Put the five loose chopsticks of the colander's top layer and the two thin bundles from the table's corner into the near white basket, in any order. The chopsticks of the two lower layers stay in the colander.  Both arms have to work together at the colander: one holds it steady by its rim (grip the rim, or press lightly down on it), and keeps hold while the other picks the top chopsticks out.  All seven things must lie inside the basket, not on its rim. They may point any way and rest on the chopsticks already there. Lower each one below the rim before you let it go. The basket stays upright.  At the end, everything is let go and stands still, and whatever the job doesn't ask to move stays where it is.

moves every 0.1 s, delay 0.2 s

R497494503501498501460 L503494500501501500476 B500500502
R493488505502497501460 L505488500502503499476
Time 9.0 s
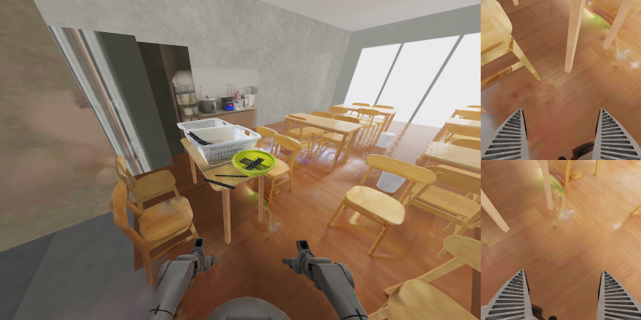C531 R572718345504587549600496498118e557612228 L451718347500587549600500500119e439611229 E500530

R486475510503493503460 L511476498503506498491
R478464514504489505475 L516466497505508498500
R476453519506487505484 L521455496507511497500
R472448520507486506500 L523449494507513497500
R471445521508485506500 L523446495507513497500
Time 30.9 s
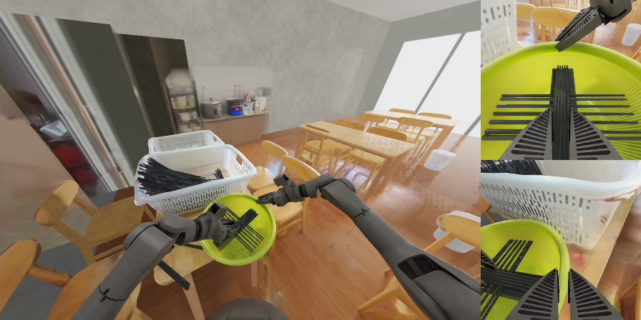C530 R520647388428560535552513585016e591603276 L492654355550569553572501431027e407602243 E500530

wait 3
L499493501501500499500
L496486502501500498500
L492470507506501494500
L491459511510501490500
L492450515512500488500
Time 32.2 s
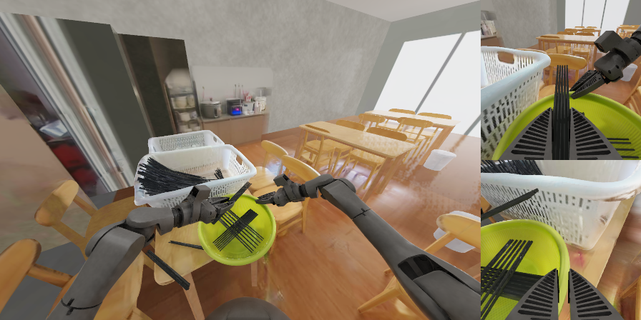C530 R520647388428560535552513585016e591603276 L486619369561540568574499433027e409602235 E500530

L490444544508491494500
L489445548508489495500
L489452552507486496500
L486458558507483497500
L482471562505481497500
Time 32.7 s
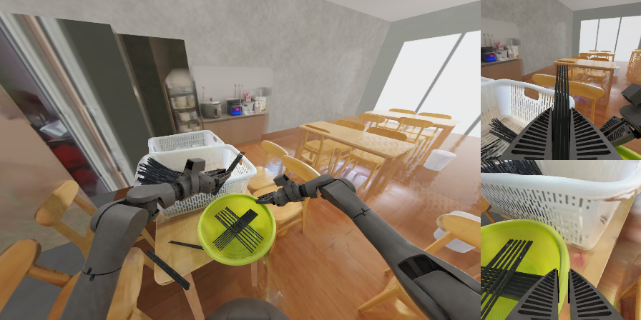C530 R520647388428560535552513585016e591603276 L482594391551525582585500447027e418607250 E500530

L480481564503479498500
L477499562499479500500
L475512559496480500500
L472528552493482501500
L473536546490484501500
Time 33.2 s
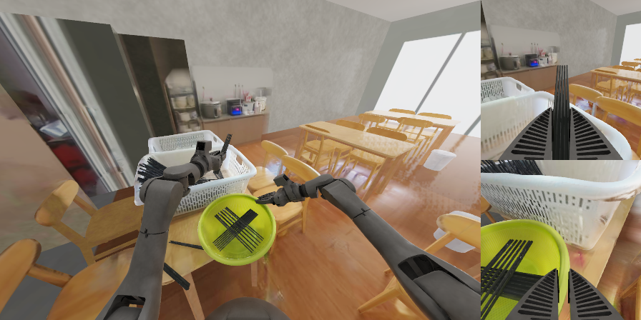C530 R520647388428560535552513585016e591603276 L471591421519524595598500481027e434608271 E500530

L473543539488486501500
L475548533487488500500
L472552528486489499500
L473554525485489499500
L474554519483489499500
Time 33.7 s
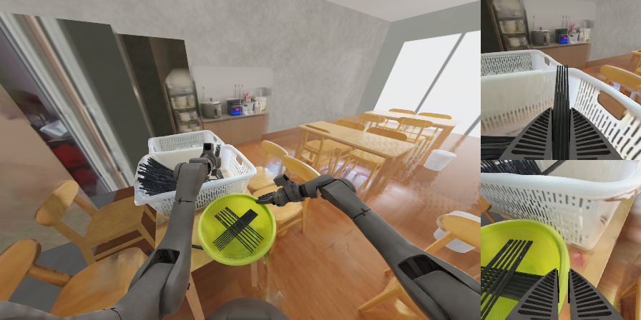C530 R520647388428560535552513585016e591603276 L457615440496545589600500505027e445601289 E500530

L476553514482489498500
L479548505482489497500
L484542498483490496500e499463534
L490536493486492496500e495471525
L490532490489493497500
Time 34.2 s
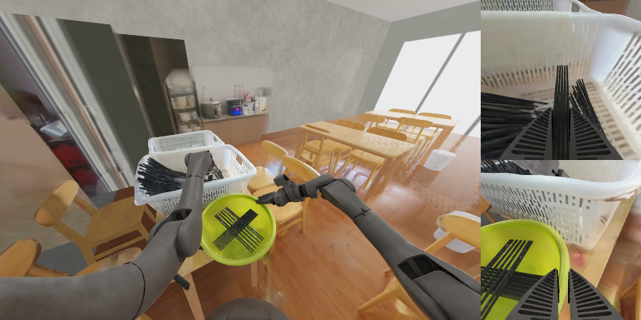C530 R520647388428560535552513585016e591603276 L445644443483572568597500525027e449588304 E500530

L494523494494495498500
L499516499
L500508501
L499504500
L498502500
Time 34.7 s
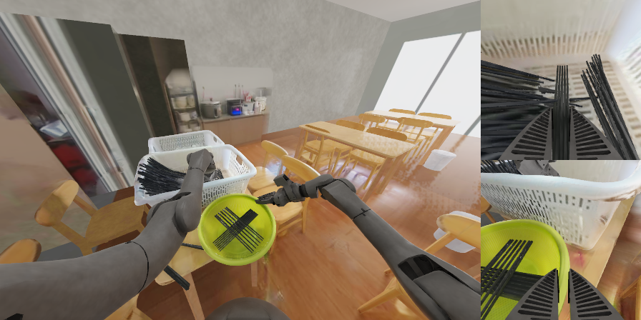C530 R520647388428560535552513585016e591603276 L443655440481579559595500531027e448581310 E500530

L499502500
L499501501
L499501501
L499501501
L498501501
L498501501
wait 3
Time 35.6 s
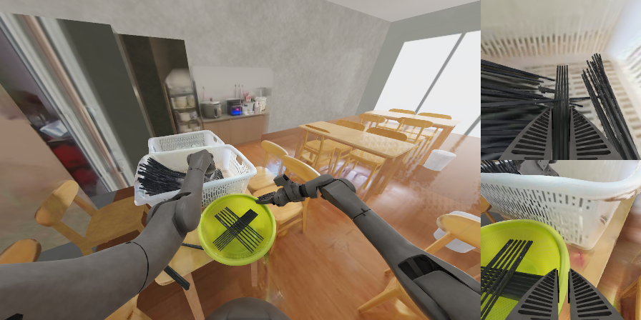C530 R520647388428560535552513585016e591603276 L442655440481579559595500531027e448581309 E500530

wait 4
L500501500500500500517
L500501500500500500517
L500501499499500500511
hold
hold
hold
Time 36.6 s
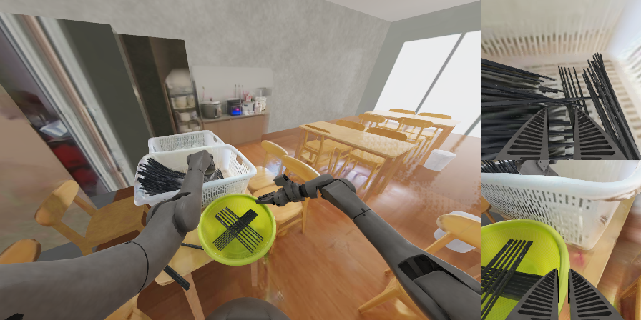C530 R520647388428560535552513585016e591603276 L443656440481579558595500531042e447581310 E500530

hold
L500492500
L499485501501500501500
L497467506506500502500
L495457507510500503500
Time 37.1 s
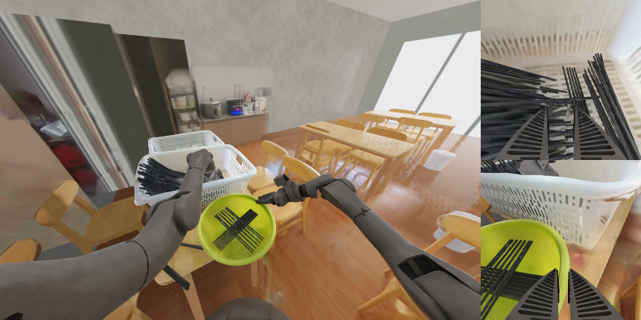C530 R520647388428560535552513585016e591603276 L442654440481579558595500531042e448582309 E500530

L492453500514500505500
L489452494518500507500
L490456477518500507500e494546451
L489458464518499506500e490545444
L487463452515498506500
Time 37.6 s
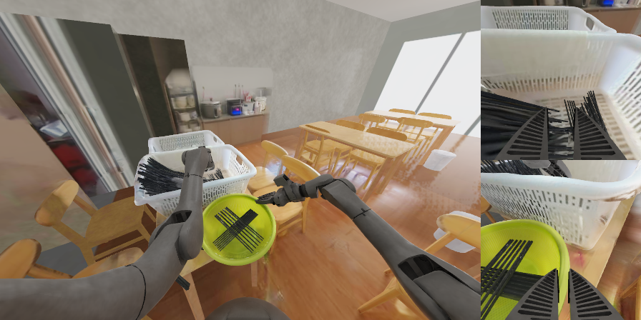C530 R520647388428560535552513585016e591603276 L439625440475557578595499531042e450595296 E500530

L492466446513498505500
L495470442511498504500
L495473440510498504500
L497476438509499504500
L497479436508499504500
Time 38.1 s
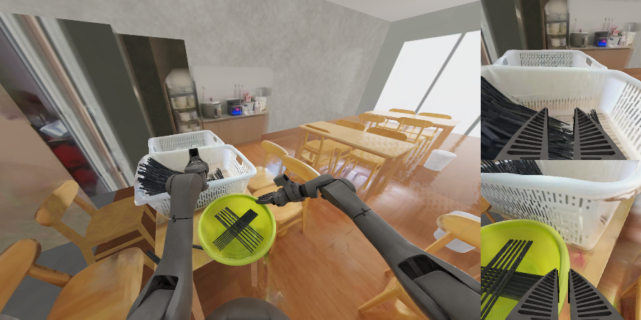C530 R520647388428560535552513585016e591603276 L436605415469535589594499533042e447610268 E500530

L498485434507498503500
L499490433505498503500
L500500432503498502518
L500507431502498501518
L499520433500498500510
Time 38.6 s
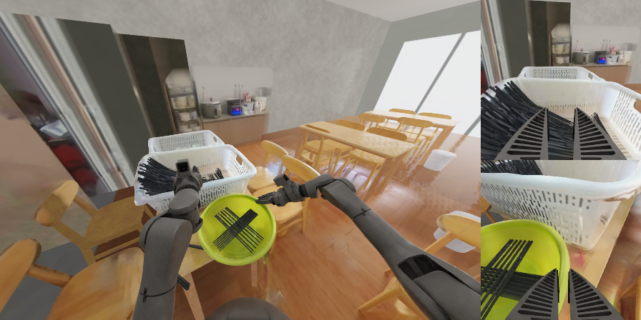C530 R520647388428560535552513585016e591603276 L436596383466522591594500535050e444613235 E500530

L498528435498498500500
L496537438495498499500
L494542441494497499500
L492546446493496498500
L491550449492497497500
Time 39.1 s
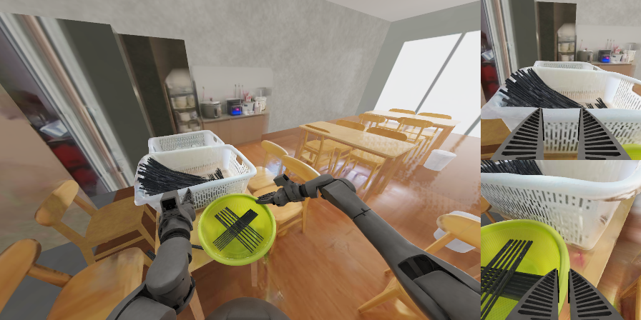C530 R520647388428560535552513585016e591603276 L435608353463524589592499539060e438601200 E500530

L490552452491496496500
L490553453490496496500
L488554455490495496500
L488554456490495495500
L490549461491495495500
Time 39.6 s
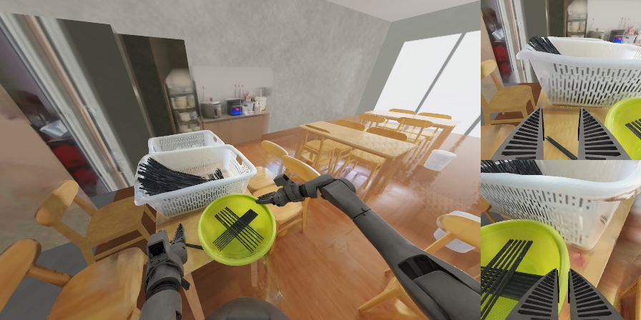C530 R520647388428560535551513585016e591603276 L430634330459540582589500545060e437585181 E500530

L492542466491495496500
L495530476494497497500
L496520484496498498500
L499509492
L500502497
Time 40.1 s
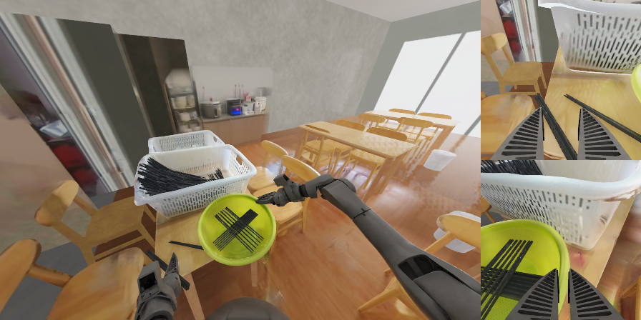C530 R520647388428560535551513585016e591603276 L426652316456552573586500551060e439579176 E500530

hold
hold
hold
hold
hold
hold
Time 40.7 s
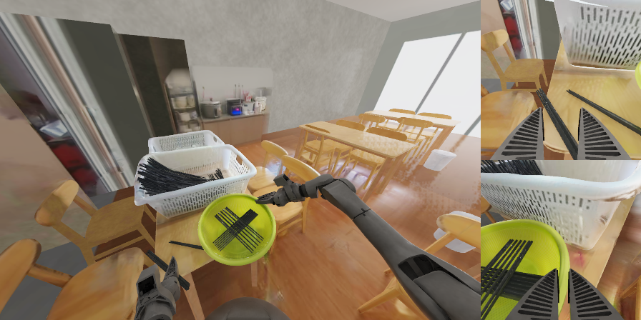C530 R520647388428560535551513585016e591603276 L426653315456553573586500551060e440579176 E500530

L501508503
L501517505
L499528508
L496534511
L497527510
L497518508
L498508505501500500493
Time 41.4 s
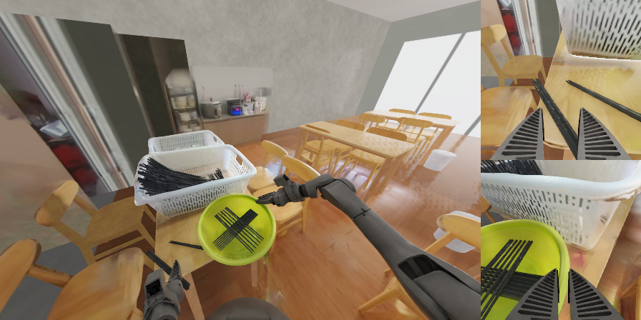C530 R520647388428560535551513585016e591603276 L425666317457553573586500551060e440584179 E500530

L499502503500500500493
L500500502500500500486
L500500501500500500486
L499500501500500500486
L499500501500500500486
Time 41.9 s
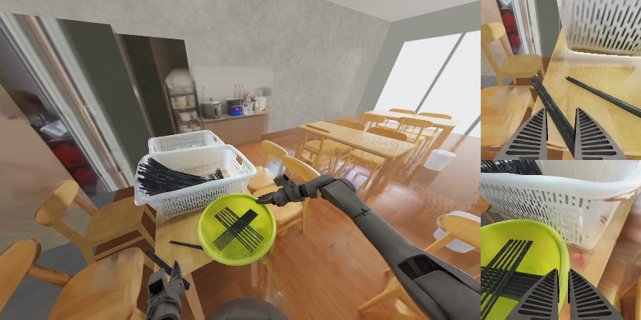C530 R520647388428560535551513585016e591603276 L425668318457553573586500551039e440586181 E500530

L500501501500500500486
L500501500500500500486
L500502500499500500486
L500502500499500500486
L500503499499500500486
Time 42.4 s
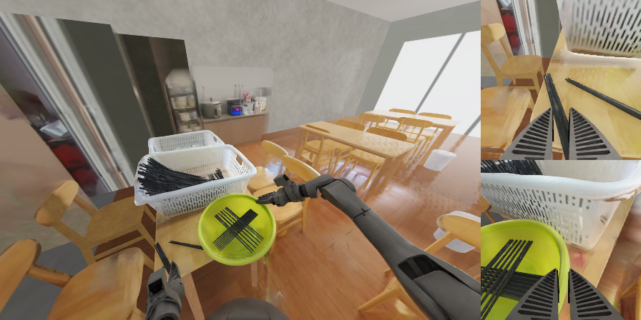C530 R520647388428560535551513585016e591603276 L425667319457552573586500551025e440586181 E500530

L500503499499500500493
L500503499499500500493
L500503499499500500493
L500503499
L500503499
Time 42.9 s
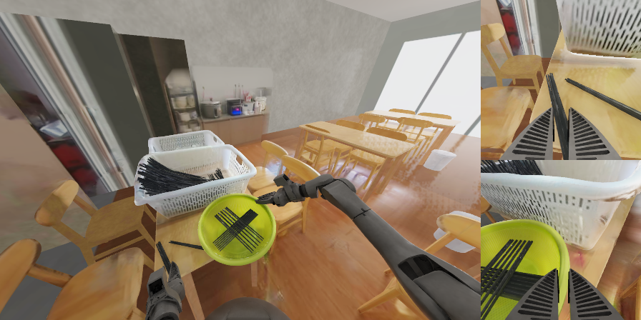C530 R520647388428560535551513585016e591603276 L425667319457553573586500551023e440586181 E500530

L500503499
L500503499
L499503499
L499503499
L500503499
L502496500500501500490
L504488502
L510471504503505502490
L514458505505508504490
L518446504509513505490
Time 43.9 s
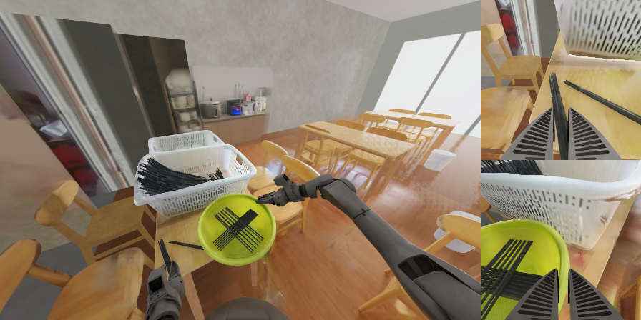C530 R520647388428560535551513585016e591603276 L427662320458551575587499549022e438583179 E500530

L521439504512516505490
L521438502513516506490
L521438503514516505490
L520439511514516504490
L520439518513516503490
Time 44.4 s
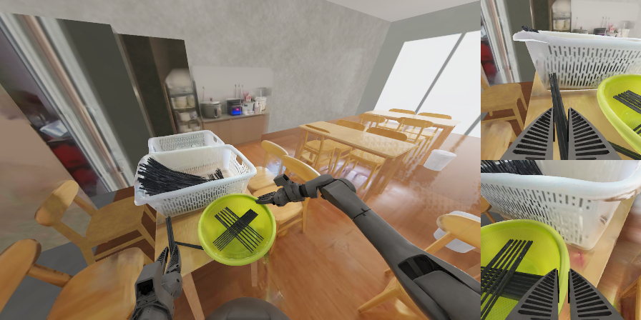C530 R520647388428560535551513585016e591603276 L436633323476531592597499526022e427571174 E500530

L517443531510514502490
L514448540508512501490
L510456550505510500490
L506461556503508500490
L504465561502507501490
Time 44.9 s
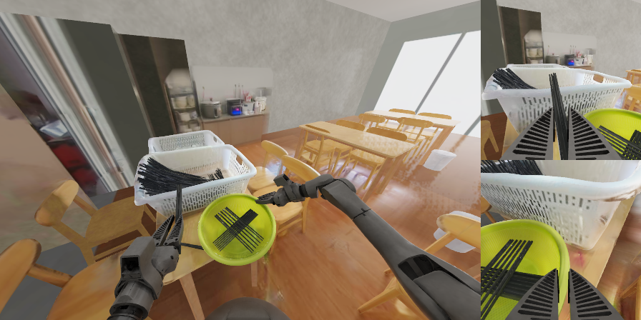C530 R520647388428560535551513585016e591603276 L442609336495517598600500505022e415567178 E500530

L503468563501506501490
L501471566499505501490
L499472567499504501490
L496474569499503502490
L493478570498502502490
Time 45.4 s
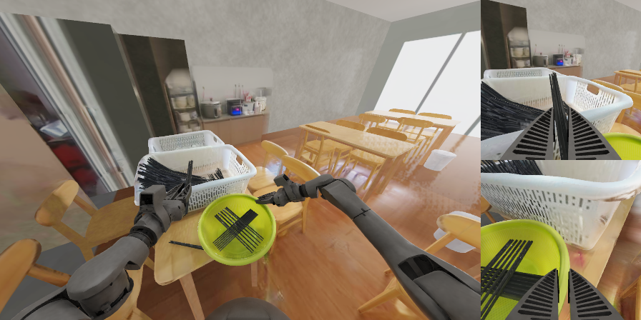C530 R520647388428560535552513585016e591603276 L443596369507520598600498493021e408589207 E500530

L490481571497502502490
L491485571496501502490
L490493570494500502490
L490498569494500501490
L488510564493499501490
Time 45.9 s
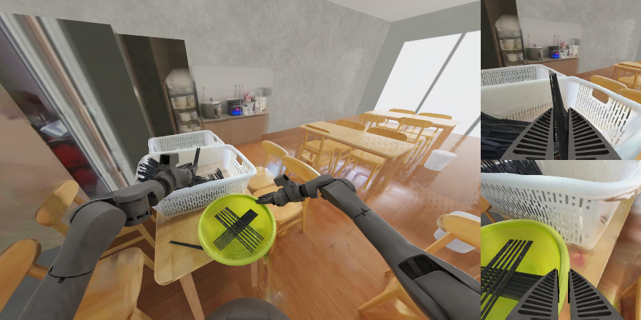C530 R520647388428560535552513585016e591603276 L441595402510531595599499490021e404598249 E500530

L489522559491498502490
L488535550490496502490
L489541542489496502490
L492550532488496501490e507482537
L492553526488495501490e509483534
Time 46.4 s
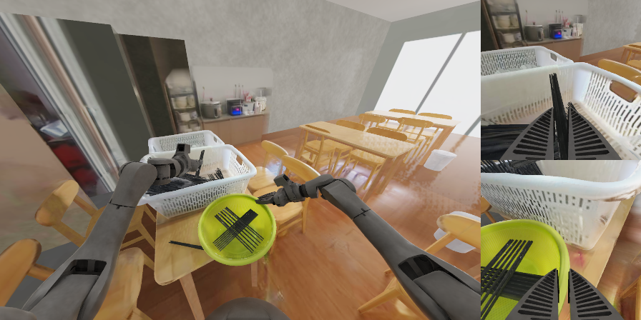C530 R520647388428560535552513585016e591603276 L438613428507548587600500493021e407591278 E500530

L490554521486495501490
L491554519485495500490
L493545515487497500490
L496537511489498500490
L495522509495498501490
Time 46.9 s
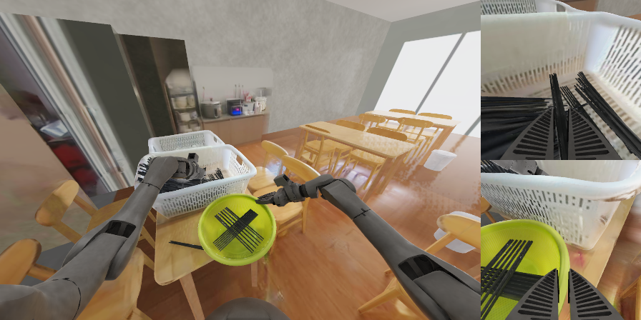C530 R520647388428560535552513585016e591603276 L436643436501570572600499499021e413583295 E500530

L497512507
L498506504
L498503502
L498501501
L498501500
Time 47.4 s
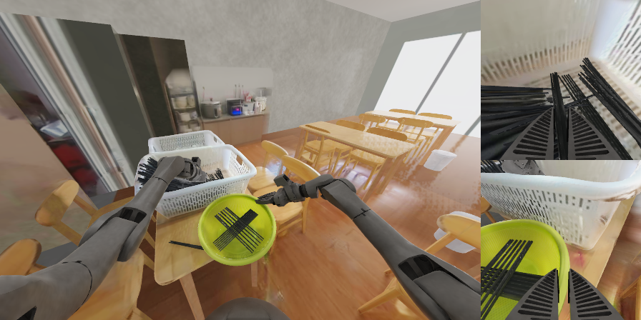C530 R520647388428560535552513585016e591603276 L435651438500573569600499501021e416579301 E500530

L497501500
L497500500
L498500501
L498500501
L497500500
L497500500
L497500501
L497501501
L497501500
L497500500
L497500501
L497500501
L497500501
L497500501
L497500501
L497500501
L498499501
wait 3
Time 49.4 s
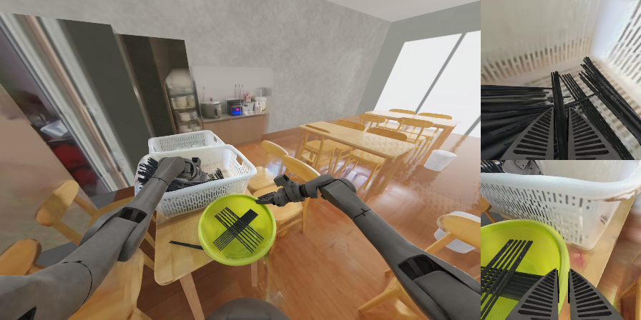C530 R520647388428560535552513585016e591603276 L435651438500573569600500501020e416579301 E500530

L499500500499500500517
L500500500499500500517
L501500500500500500512
L501501499
L501502499
L501502499
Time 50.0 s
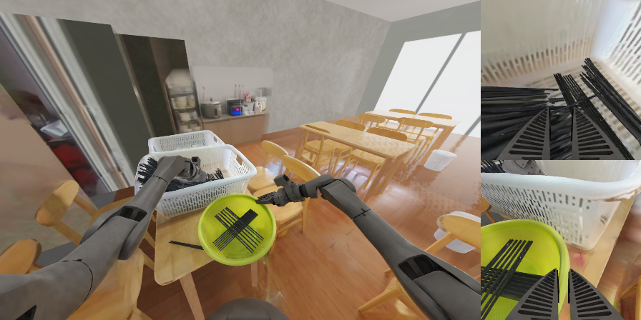C530 R520647388428560535552513585016e591603276 L435650439499573568600500501035e416578301 E500530

L500502499
L500495499
L500488498
L501472494504504499500
L502459491507508499500
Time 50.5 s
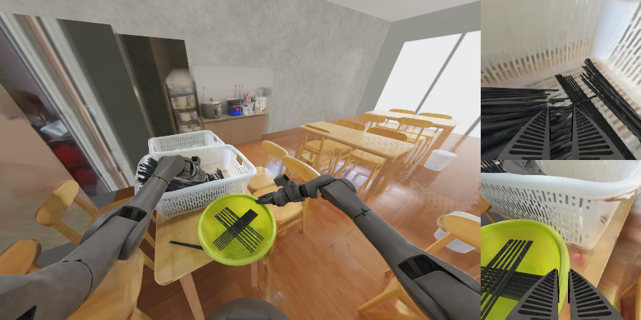C530 R520647388428560535552513585016e591603276 L434648439499573568600500501035e414579298 E500530

L499460478509512500500
L500461470511515499500
L500464458508518499500
L502464451505519500500
L504466448502519501500
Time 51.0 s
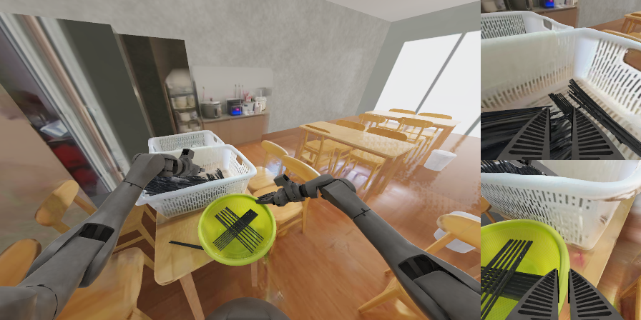C530 R520647388428560535552513585016e591603276 L436624429519560578598499478035e400577284 E500530

L509470446499519501500e466461463
L514472445499519501500e471459465
L515473445500520502500
L522480442500521501500
L524484441500521501500
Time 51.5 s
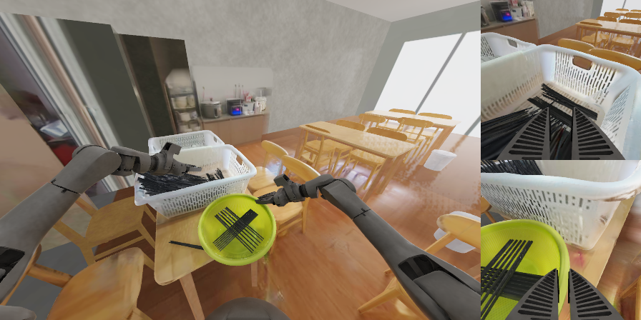C530 R520647388428560535552513585016e591603276 L442605403545557569584500446035e384562265 E500530

L526496438500521501500
L524503436500521502500e497499470
L517523434498519504500e499510470
L510532436497517504500
L498547444495512505500
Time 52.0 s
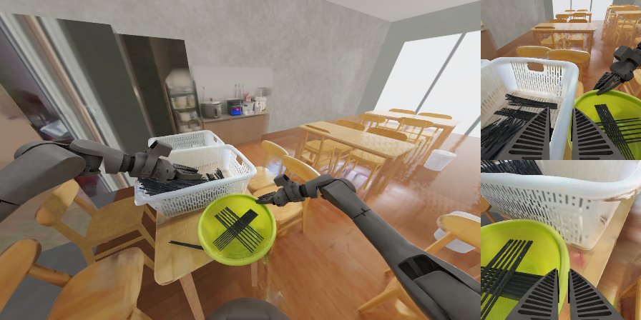C530 R520647388428560535552513585016e591603276 L452598374564557551559506420035e379554249 E500530

L488555453495507507500
L483558461494506508500
L482559465494507508500
L481559471496509510500
L483559473496512511500
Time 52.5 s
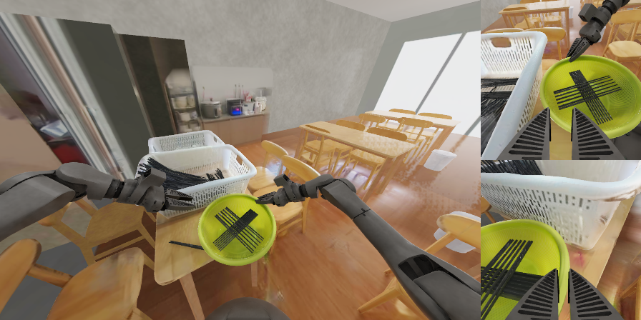C530 R520647388428560535552513585016e591603276 L445623353562569537545507411035e379556239 E500530

L489549478498516511500
L493539484500518510500
L498528490502519508500
L501520494503519508500
L503512499503518507500
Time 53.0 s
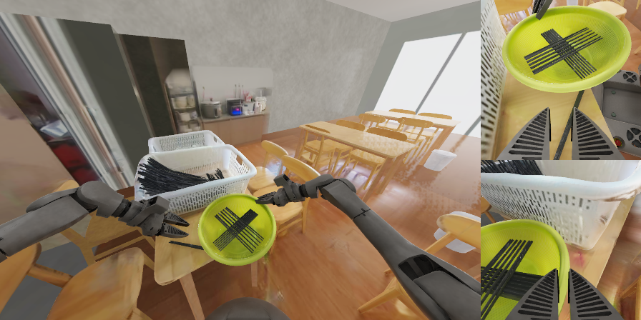C530 R520647388428560535552513585016e591603276 L440648341556581518518510402035e379553245 E500530

L504507502503517505500
L503500507504515504500e503510518
L505497509504513503500e503516514
L509497506502509501500
L507496506502507500500
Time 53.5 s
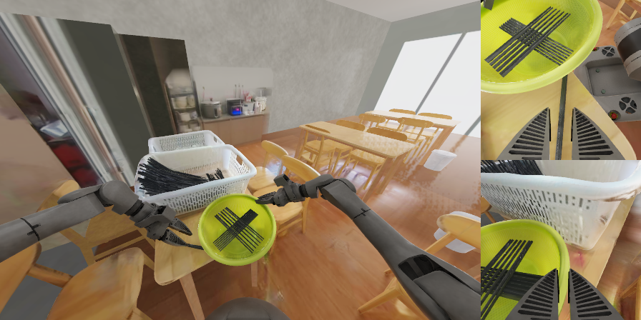C530 R520647388428560535552513585016e591603276 L442655338552586504488512402035e380552256 E500530

L504497504501504500500
L502498503
hold
hold
hold
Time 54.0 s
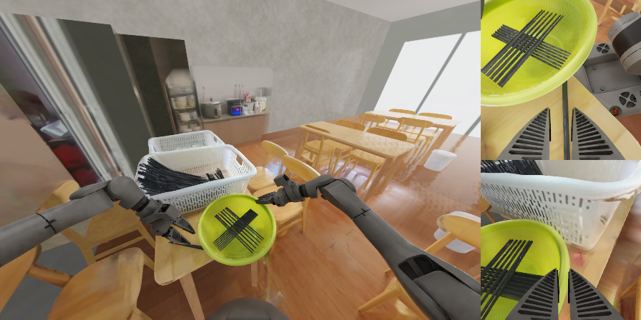C530 R520647388428560535552513585016e591603276 L444654340551586503482514403035e381556259 E500530

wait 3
L502506499498500500500
L503511499497500500500
L506518502495499501500
L508524502493499501500e507513522
L509518506496499500500e506505520
L503509512500498500500
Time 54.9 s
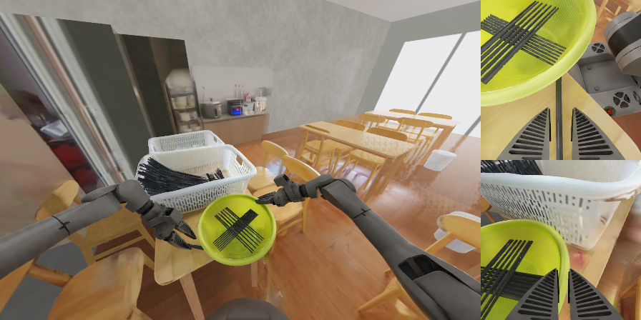C530 R520647388428560535552513585016e591603276 L446665336550586493481504402035e382560263 E500530

L502506508
L501507504
L500504503500500500493e500494506
L500501502500500500493e499492505
L498495507502499500486
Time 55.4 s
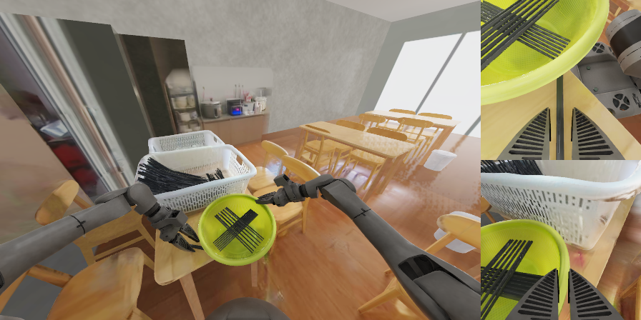C530 R520647388428560535552513585016e591603276 L447669338550586493482502402034e384562267 E500530

L500497504501500500486
L501499501500500500487
L501499500500500500491
L501500500500500500491
L501500500500500500491
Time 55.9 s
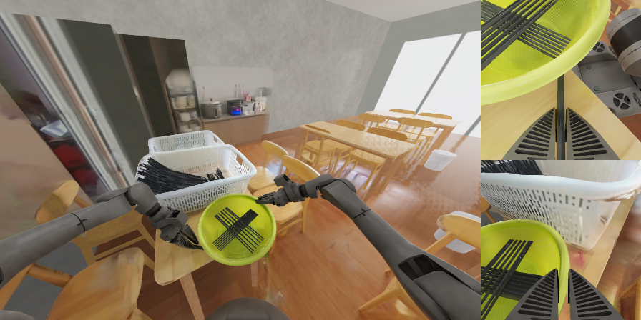C530 R520647388428560535552513585016e591603276 L447668339550587494482503402014e384560268 E500530

hold
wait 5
L494499498500499500490
L488497496
L482494493500497499490
L477493491500496499490
